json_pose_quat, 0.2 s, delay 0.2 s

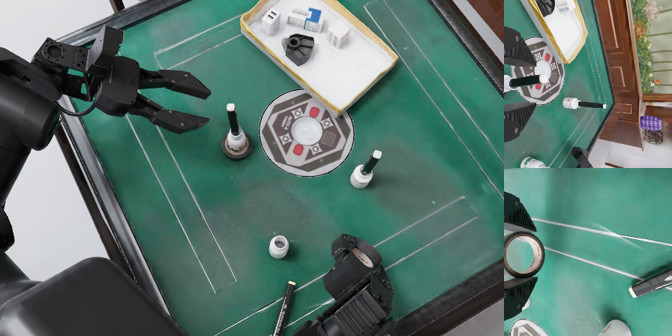R 399 -136 71, 52 7 -85, 8 99 13, 58. L 388 234 181, 57 -68 -47, -77 -64 0, 46. Camera 166 -80 968, 24 21 -95, 67 -74 0
{"right": {"position": [0.399, -0.136, 0.071], "rotation": [0.266, 0.056, 0.961, 0.051], "gripper": 0.058}, "left": {"position": [0.388, 0.234, 0.181], "rotation": [0.219, 0.778, -0.361, 0.466], "gripper": 0.046}}

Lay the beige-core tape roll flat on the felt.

{"right": {"position": [0.416, -0.065, 0.071], "rotation": [0.077, 0.331, 0.909, 0.239], "gripper": 0.047}, "left": {"position": [0.388, 0.234, 0.180], "rotation": [0.218, 0.778, -0.361, 0.466]}}
